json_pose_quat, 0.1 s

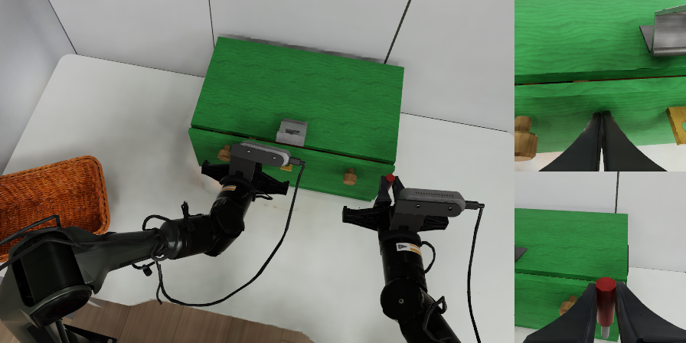R 362 -208 275, 95 11 -29, 12 -99 0, 15. L 411 37 186, 86 -8 -50, -8 -100 1, 0. Camera 12 -48 990, 42 8 -91, 20 -98 0
{"right": {"position": [0.362, -0.208, 0.275], "rotation": [0.034, -0.803, -0.047, -0.593], "gripper": 0.015}, "left": {"position": [0.411, 0.037, 0.186], "rotation": [0.027, 0.866, -0.034, 0.498], "gripper": 0.000}}

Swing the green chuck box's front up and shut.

{"right": {"rotation": [0.035, -0.803, -0.046, -0.593], "gripper": 0.000}, "left": {"position": [0.419, 0.041, 0.193], "rotation": [0.021, 0.859, -0.032, 0.510]}}
